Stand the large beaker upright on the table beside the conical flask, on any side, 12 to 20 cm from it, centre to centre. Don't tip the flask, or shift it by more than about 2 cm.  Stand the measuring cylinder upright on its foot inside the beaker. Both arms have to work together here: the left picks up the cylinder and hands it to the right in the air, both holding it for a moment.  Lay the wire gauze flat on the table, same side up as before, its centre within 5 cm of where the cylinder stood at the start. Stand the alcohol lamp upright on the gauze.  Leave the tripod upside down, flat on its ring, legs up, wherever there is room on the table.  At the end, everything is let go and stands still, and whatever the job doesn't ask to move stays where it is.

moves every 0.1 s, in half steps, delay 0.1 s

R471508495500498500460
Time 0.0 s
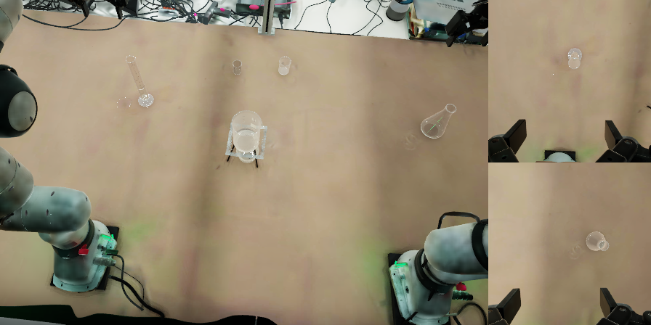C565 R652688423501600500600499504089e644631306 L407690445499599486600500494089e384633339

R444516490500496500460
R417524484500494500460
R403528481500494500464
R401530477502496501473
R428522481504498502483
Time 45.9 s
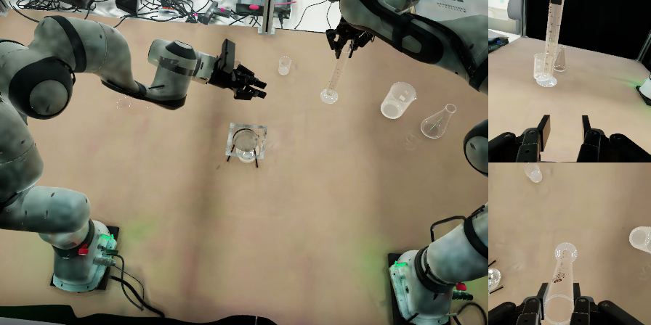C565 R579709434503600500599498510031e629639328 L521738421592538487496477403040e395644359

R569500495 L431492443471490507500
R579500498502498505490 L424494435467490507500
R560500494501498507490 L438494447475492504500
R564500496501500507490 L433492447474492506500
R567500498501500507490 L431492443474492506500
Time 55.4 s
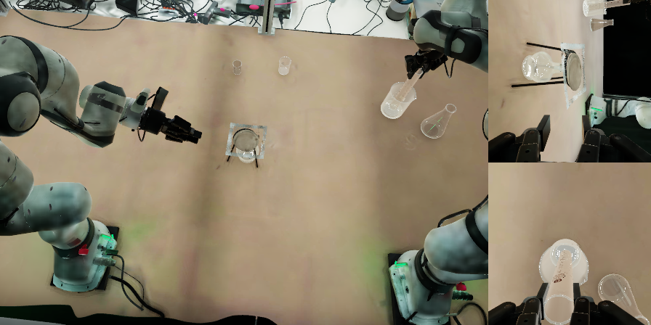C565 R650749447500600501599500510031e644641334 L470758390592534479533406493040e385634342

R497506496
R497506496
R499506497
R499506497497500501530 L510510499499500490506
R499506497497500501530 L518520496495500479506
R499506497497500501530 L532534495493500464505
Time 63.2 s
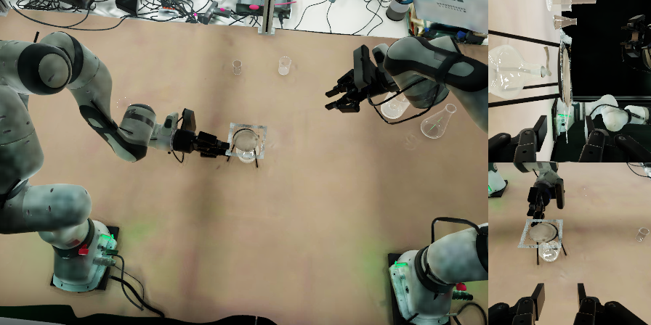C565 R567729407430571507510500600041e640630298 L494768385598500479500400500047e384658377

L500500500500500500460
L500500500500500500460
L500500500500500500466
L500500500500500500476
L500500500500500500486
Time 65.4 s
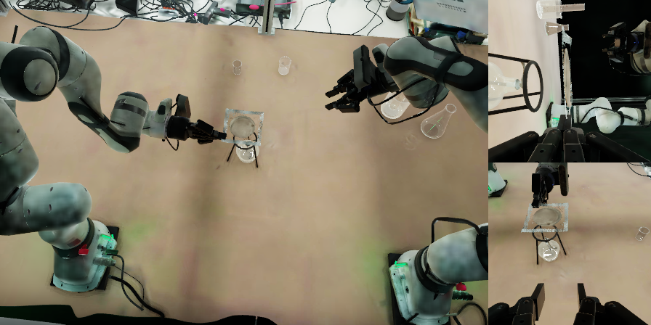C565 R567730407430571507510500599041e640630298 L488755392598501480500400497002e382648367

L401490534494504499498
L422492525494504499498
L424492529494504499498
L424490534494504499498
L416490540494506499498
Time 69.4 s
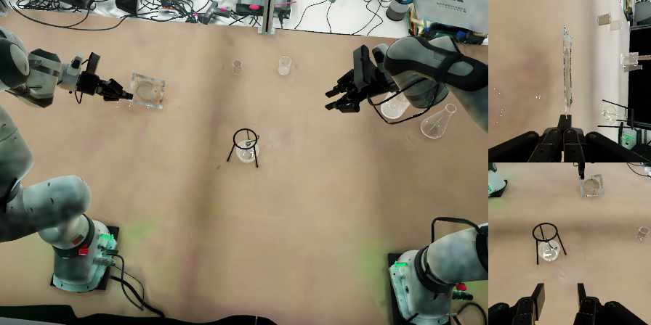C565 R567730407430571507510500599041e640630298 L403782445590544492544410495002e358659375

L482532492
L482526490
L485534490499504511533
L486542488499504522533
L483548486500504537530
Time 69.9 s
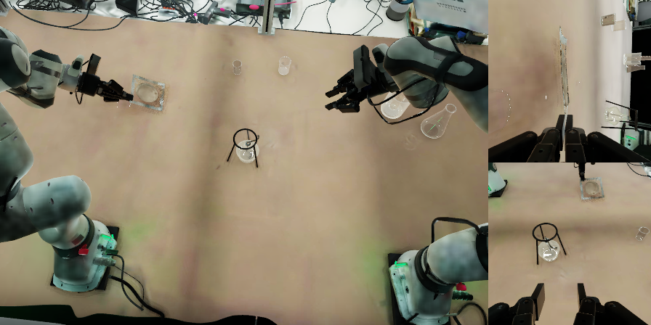C565 R567730407430571507510500599041e640630298 L402786447588547493547412494015e359659375

L480546482499504547521
L472534476499502552522
L463522472497502551513
L450512470497500539510
L442508468495500529500
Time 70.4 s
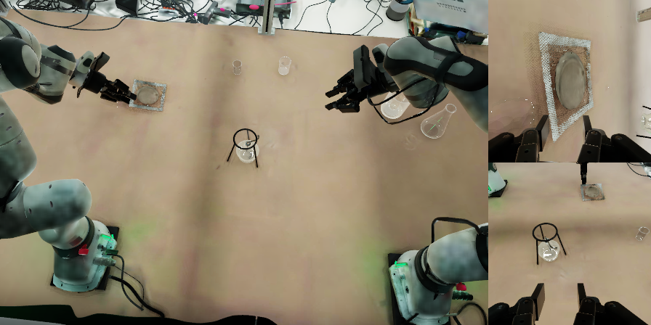C565 R567730407430571507510500599041e640630298 L401791449573568494567426490044e365656374

L442508468494498519500
L445512467492498514500
L453514469491500511500
L461514472492500510500
L464514473493500508500
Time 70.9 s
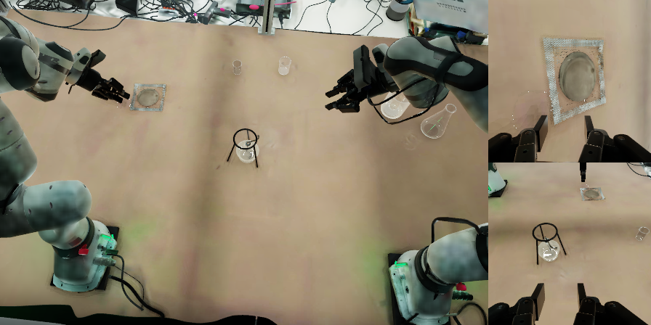C565 R567730407430571507510500599041e640630298 L394790449567574495574433489046e367652371

L464512473492500507500
L464512473492500507500
L469512474492500507500
L475512475493500505500
L480512475491500504500
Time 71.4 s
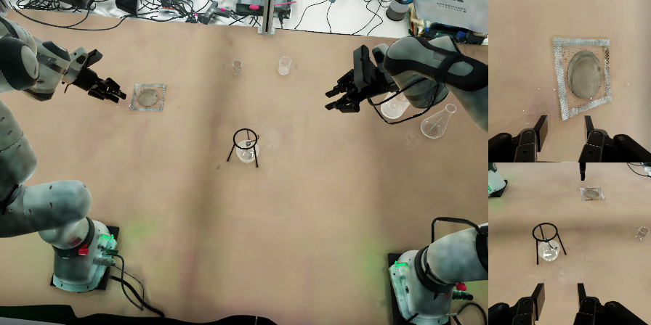C565 R567730407430571507510500599041e640630298 L391790449565576495575435489046e367652370

L482514474492500502500
L482514474492500502500
L482514474492500502500
L482514474492500502500
L482514474492500502500
L485512478492500502500
L491508484
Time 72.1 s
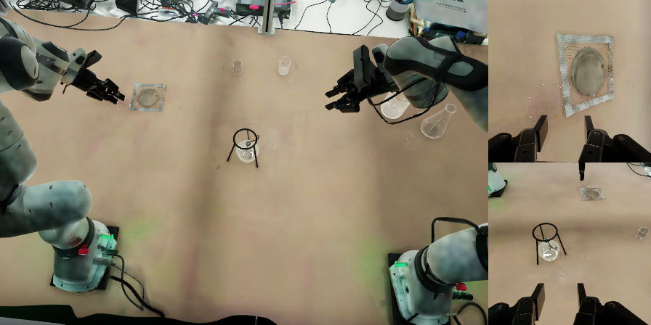C565 R567730407430571507510500599041e640630298 L389791447564577494576436491046e367652370

L496504491
L499502493
L500502496
L500502496
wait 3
L516474488
L534448480
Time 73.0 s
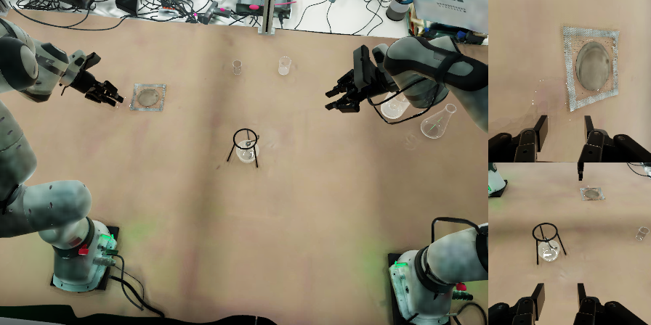C565 R567730407430571507510500599041e640630298 L388791446563577493577436492046e367651369

L563420464504504500500
L588398448509508505500
L597406440514514508495
L598422438518516510495
L588442439518516512500
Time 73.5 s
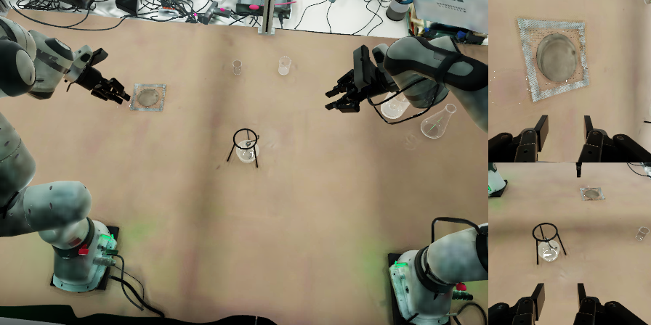C565 R567730407430571507510500599041e640630298 L400780440563577491576436486043e371644361

L562464454515510510500
L560474458518510510500
L563476460520512509500
L574474457522516510500
L562476466521514507500
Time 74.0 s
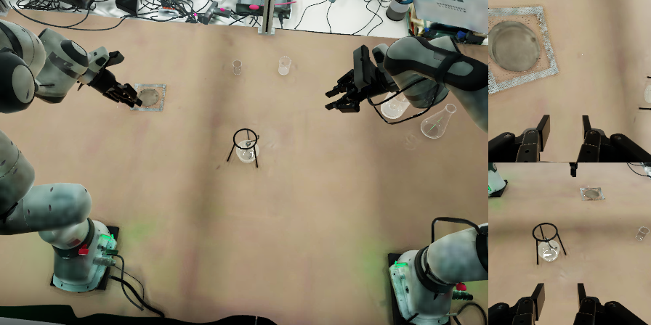C565 R567730407430571507510500599041e640630298 L414773430557582490577443473041e378636348

L565474465523516508500
L566472463524518506500
L573470458526520507500
L561476468522516505500
L562474466524516506500
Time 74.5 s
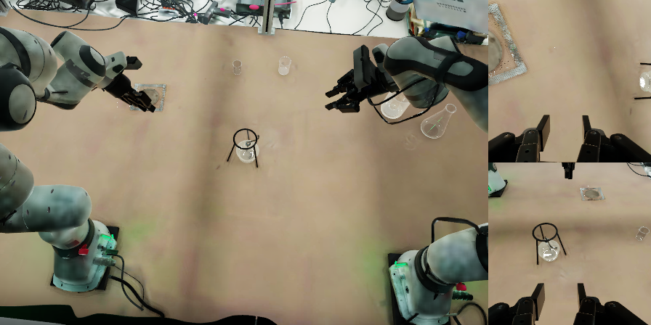C565 R567730407430571507510500599041e640630298 L426770423553585491576449461041e383633340

L566472463524518506500
L573470458526520507500
L560474467522516505500
L562474466524516506500
L563472464524516506500
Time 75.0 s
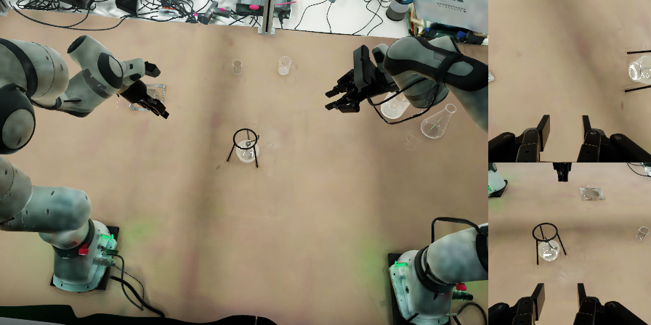C565 R567730407430571507510500599041e640630298 L438766416548588494573456447041e386631331

L575470459526520507500
L561474468520516504500
L563472464519514506500
L565472465521514507500
L575470459523516508500
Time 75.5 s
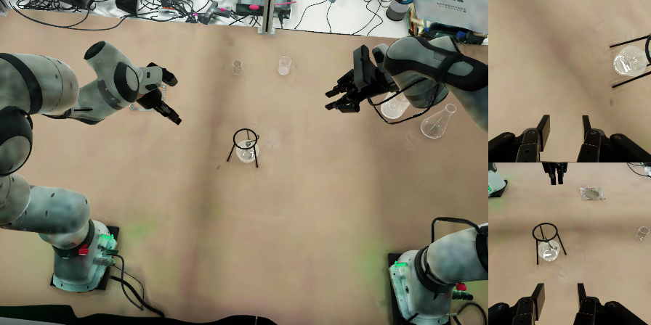C565 R567730407430571507510500599041e640630298 L449763409543590497567466435041e388630323

L560474467519512506500
L562476463519514506500
L562476463520516509500
L572476460522518510500
L559480468518514508500
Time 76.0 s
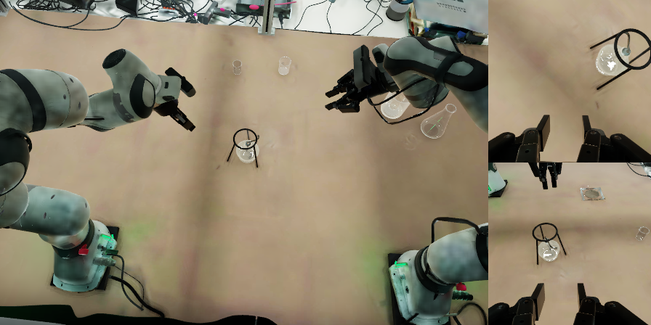C565 R567730407430571507510500599041e640630298 L462759402539592501561475424041e390630317

L564486467519514506500
L567492466521516507500
L573496463523518508500
L564498467519516506500
L560504469516514504500
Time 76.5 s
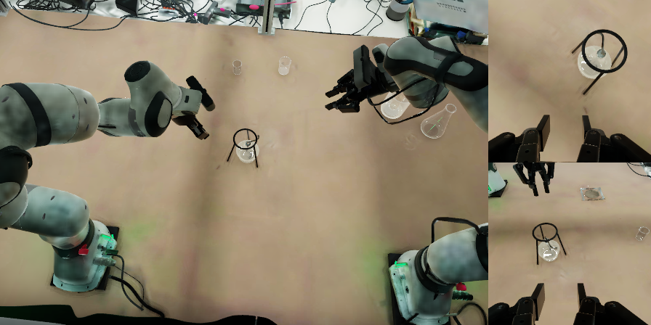C565 R567730407430571507510500599041e640630298 L474758395534594507552487416041e392630314

L553510479514512503500
L549514481512510502500
L545514484511508501500
L541512488509508500500
L536508493507506499500
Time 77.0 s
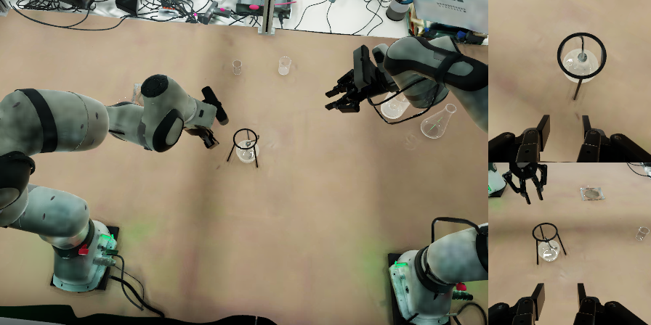C565 R567730407430571507510500599041e640630298 L481759389531594511546495411041e394630314

L531506497507504499500
L530504499505504498500
L533502498505504498500
L533502498505504498500
L532500500505502496500
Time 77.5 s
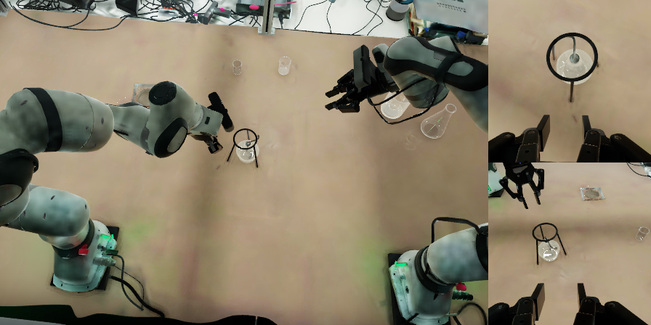C565 R567730407430571507510500599041e640630298 L484761387529595513542500409041e395631316

L529496502
L525496505
L522494505
L520494504
L520494504
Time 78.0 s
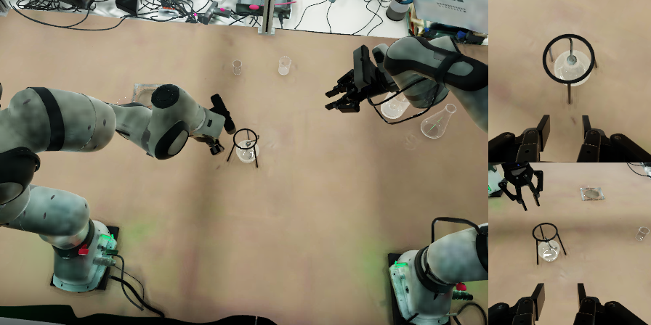C565 R567730407430571507510500599041e640630298 L485762387529595514542500409041e395631317

L520494504
L520494504
L520494504
L520494504
L519494503
L514496503
L510496503
L507498504
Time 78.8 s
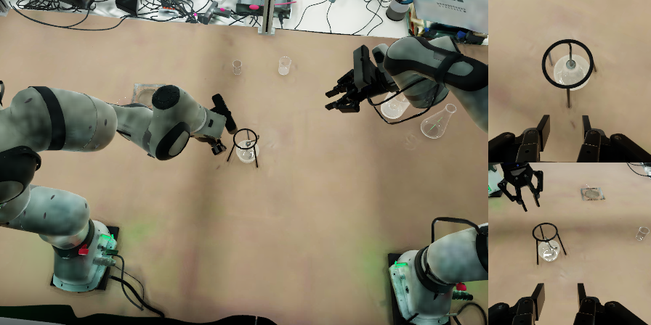C565 R567730407430571507510500599041e640630298 L487761387531594515542501409041e396631318

L505498503
L506498501
L506496501
L506496501
L506496501
L506496501
L506498501
L504498502
L504498502
L504498502
L504496502
L504496502
L518518510500502500500
L530542516
L536558518
L541568516495502497500
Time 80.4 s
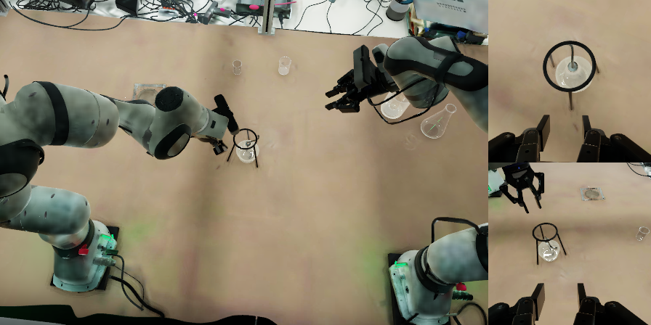C565 R567730407430571507510500599041e640630298 L488763388529594517541504409041e396632323

L541572513491502495500
L534572512491500495500
L528554507495500497500
L527546501
L524536502
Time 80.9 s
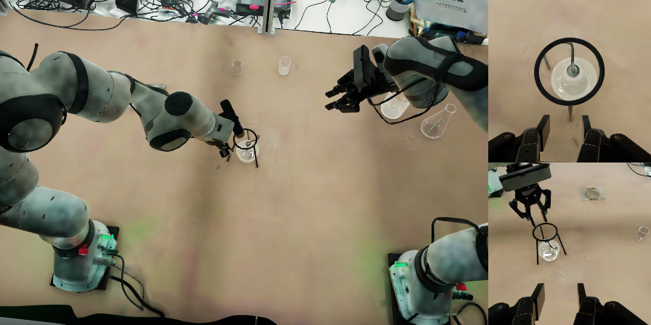C565 R567730407430571507510500599041e640630298 L493776391531594514541500409041e399637343

L521530503
L518526505
L513518505
L513516505
L512516507
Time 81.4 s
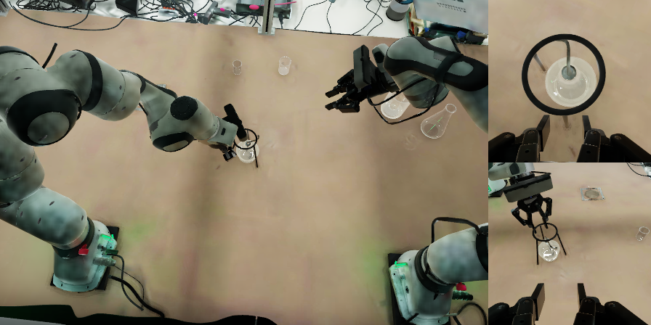C565 R567730407430571507510500599041e640630298 L495780391531594514541500409041e404639347

L513518505
L513520505
L511518504
L510512503
L507506504
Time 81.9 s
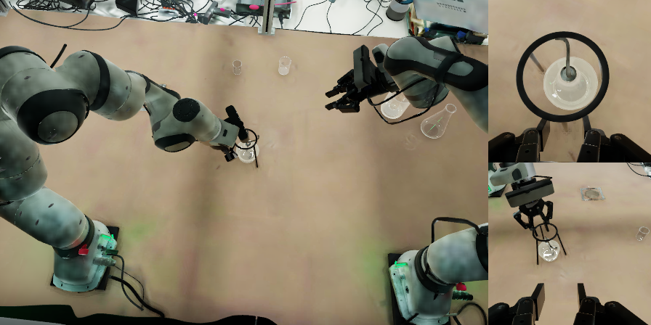C565 R567730407430571507510500599041e640630298 L496783391531594514541500409041e406641348

L507502504
L505500503
L505500503502500501460
L505500503502500501460
L505500503502502501462
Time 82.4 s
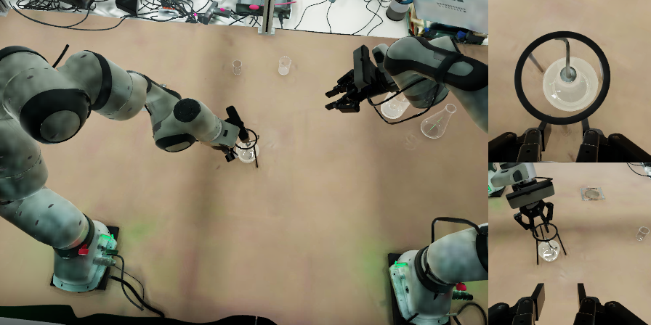C565 R567730407430571507510500599041e640630298 L496784392531594514541499409033e406641349

L504500502502502501473
L504502502502502501482
L504502502502502501492
L504502502502502501494
L504502502502502501495
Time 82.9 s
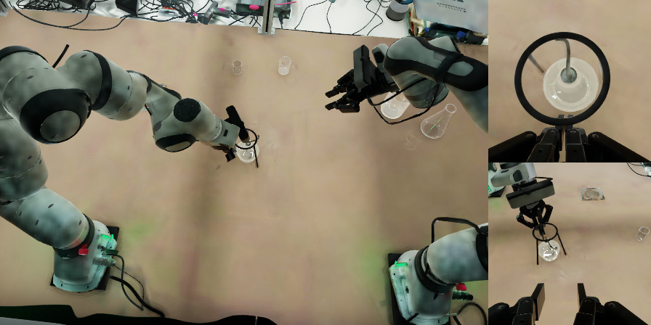C565 R567730407430571507510500599041e640630298 L496783392532594514541499409006e406641349

L504502502502502501495
L504502502
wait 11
R497496501501500503500 L504476502
R495492504500500504500 L504450502
R493488508501500510500 L502420501
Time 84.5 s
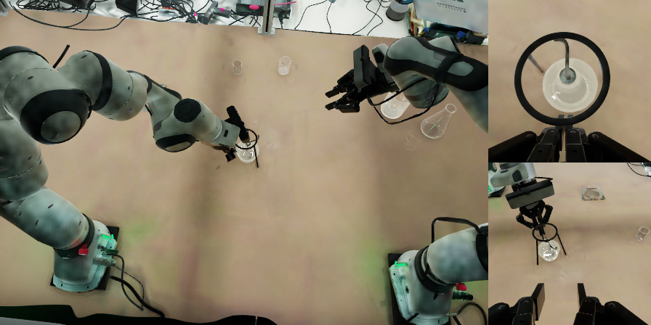C565 R567730407430571507510500599041e640630298 L498782391532594513541499409006e405640347

R490482510501500514500 L493398505
R491480513500498516500 L483386506504502505495
R492480514500498516500 L477382505505502507495
R492480518502498517500 L470386500505504507495
R492482518501498514500 L468418496506504510495
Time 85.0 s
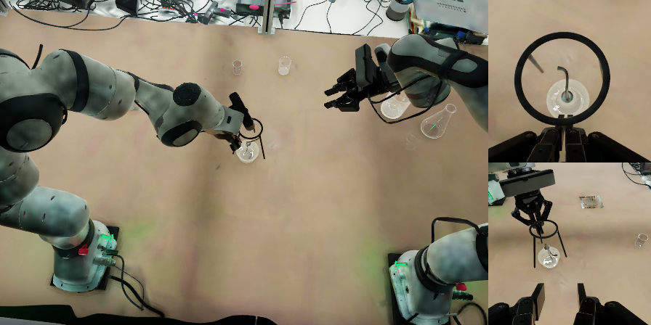C565 R566728407425566508510500599041e640630298 L501766393535593512542496409006e399636341

R492482518501498514500 L471420498507506508495
R488482521501496514500 L475418500505508507495
R489480524502496517500 L479406505504508505495
R490484522501498514500 L481420505503508504495
R490482526500498516500 L492420518505520496495
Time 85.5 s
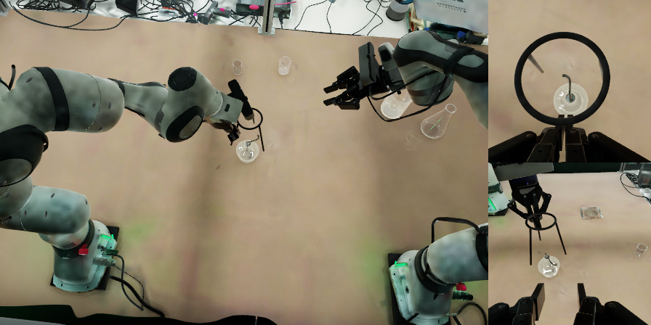C565 R565725408421560508510500600041e640630299 L500752393534593513540498409006e396632325

R487480527501498519500 L499422534506532489495
R488480525502498517500 L500438532504530489495
R489480528502498517500 L510440540503536486495
R488478530503496520500 L518438542503542481495
R485474531504496523500 L527432547503548474495
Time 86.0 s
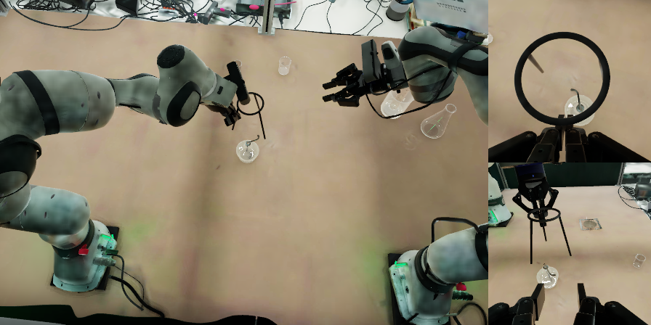C565 R563723410416553508509500600041e640630301 L500740400541590511526500403006e395631320

R486472533503496524500 L534428551501550469495
R485472535503498524500 L538430551501546462495
R485472535503498524500 L542432548502540455495
R483474534503498524500 L540438538500532450495
R483476534503498524500 L538442530500524445495
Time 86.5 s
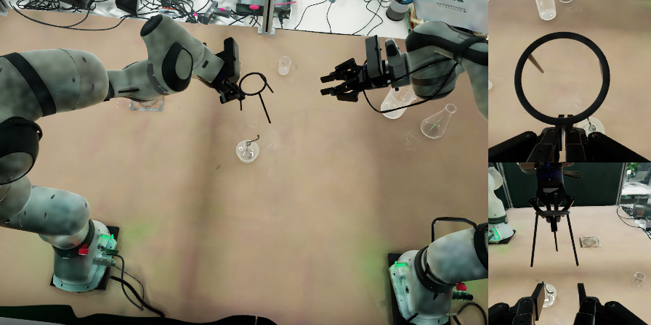C565 R561718413409542507508500600041e640630305 L504728410560580501502499400006e394631325

R480478532503498524500 L533446523500516443495
R478480531503498524500 L528446520500510443495
R472484530503498524500 L526446519501508441495
R468486528503498524500 L523444520499506440495
R462490527503498524500 L522444522499504440495
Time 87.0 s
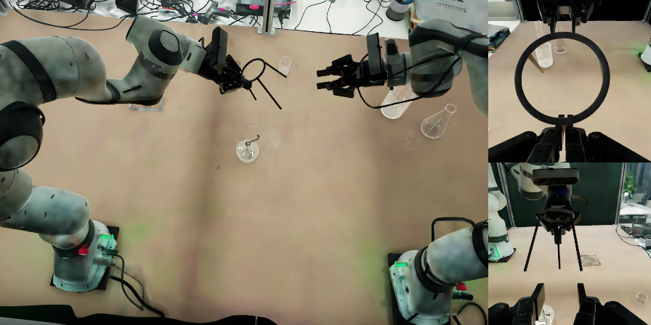C565 R557714415404529507508501600041e639631309 L509720414583555495494498400006e393632331

R458494527503498524500 L519446524499502440495
R454498525504498523500 L516450525500500443495
R453502522503498520500 L514454524501500448495
R455504519502498517500 L512460520502500455495
R466502516502498513500 L507468516504498468495
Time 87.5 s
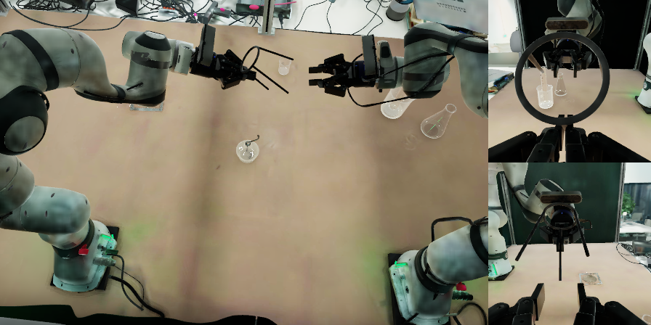C565 R550713417401514507507501600041e637633315 L513712418597523492492498400006e392633338

R471502516503500511500 L506470515504498472495
R473500515501500510500 L507468513503498474495
R472500514501500510500 L507466513502498471495
R472500514501498510500 L505468516502498471495
R470502513503498511500 L505468519502496471495
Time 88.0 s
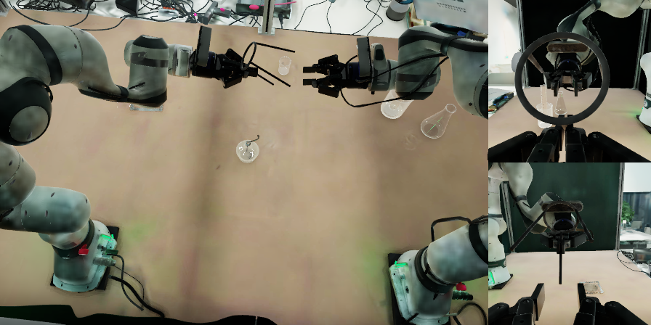C565 R547713418401510507507501600041e636634318 L514710418599512492492498400006e392635342

R474502513502498508500 L504472518502496476495
R481504514502500505500 L503476515502496483495
R486504513 L502480513504498489495
R489500512 L500480512505496491495
R490500510 L499480511505496491495
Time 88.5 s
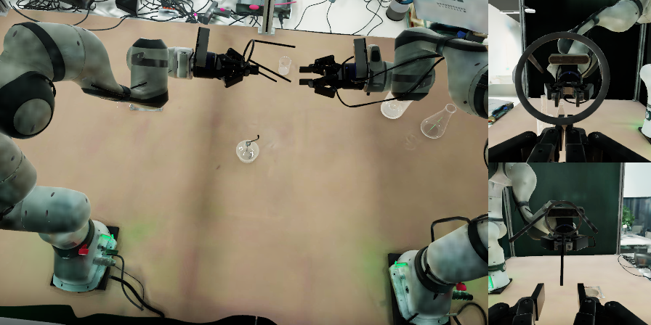C565 R544713418400507507507501600041e635635320 L515708419600504492492498400006e392636345

R490500510 L499480511505496491495
R490502510 L498482508505496491495
R490502510 L498482508503498490495
R490502510 L498482508502498492495
R490502510 L497482510502496492495
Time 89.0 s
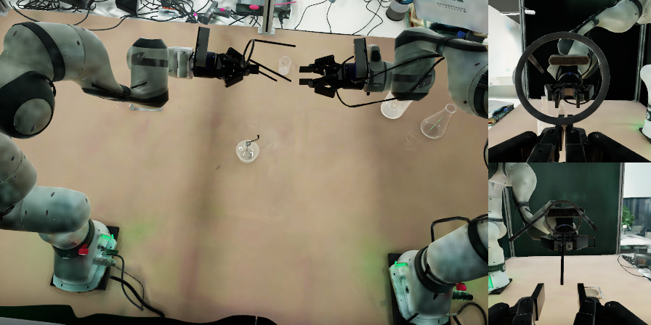C565 R544713418400507507507501600041e635635320 L515708419600503492492498400006e392636345

R490502510 L497482510504496493495
R491502509 L497482510504496493495
R493502508 L498482508504496493495
R497502505 L498482508504496493495
L498482508504496493495
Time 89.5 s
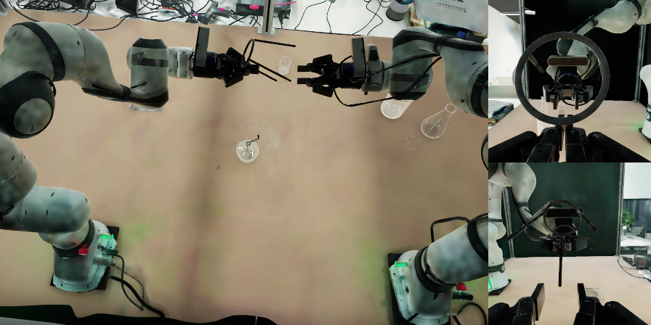C565 R543713419400506507507500600041e635635321 L515708419600503492492498400006e392636345

L498482508504496493495
L498482508504496493495
L498486508503498495495
L497490505
L499494502
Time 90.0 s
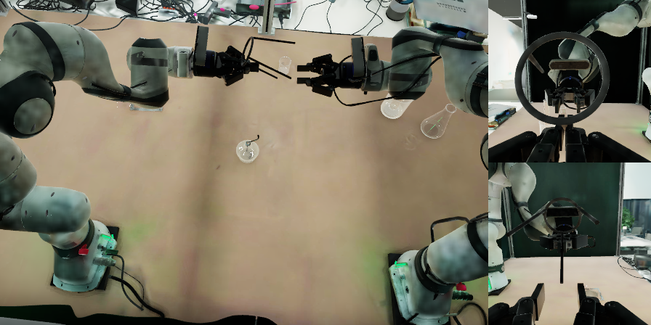C565 R543713419400506507507500600041e634636321 L515707420600501493493500400006e392636346

L500496500
hold
hold
hold
R475502500
R450504500
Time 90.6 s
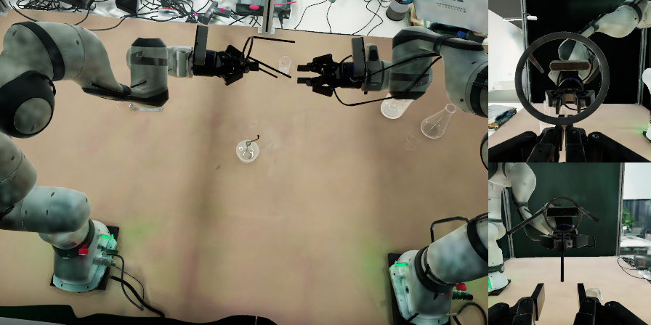C565 R543713419400505507507500600041e634636322 L515706420600501493493500400006e392636346

R431506501
R424510501
R427514508
R437514511
R457512513501504494500
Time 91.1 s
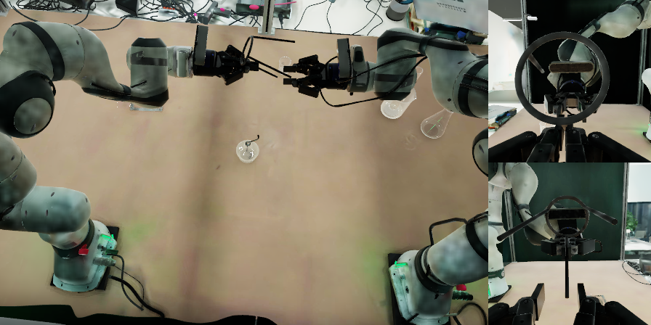C565 R531713418400503505505500600041e631637324 L515706420600500493493500400006e392636346

R464512515500504496500
R469510515500504496500
R470510513500504496500
R471510511501504494500
R478510511501504494500
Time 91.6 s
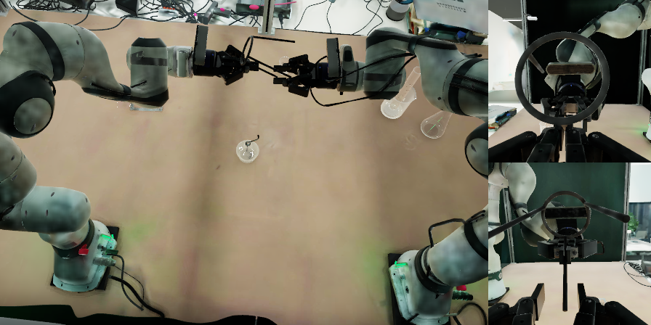C565 R525713419400503505505500600041e629638326 L515706420600500493493500400006e392636346

R481510510501504494500
R481510510501504494500
R479510509500504496500
R477510508500504496500
R482510508500504496500
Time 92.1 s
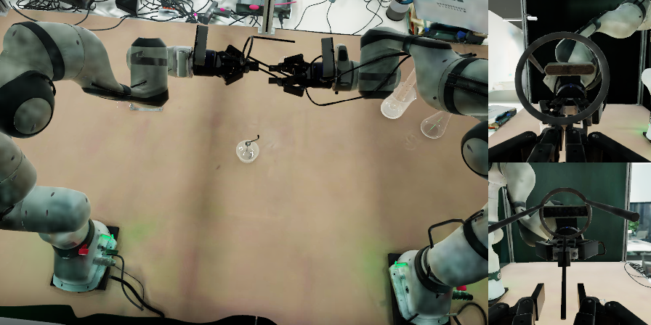C565 R521713419400503505505500600041e628639327 L515706420600500493493500400006e392636346

R489510508501504494500
R493508508499504493460
R496506507499504493460
R496506507498504495462
R497508505498504495472
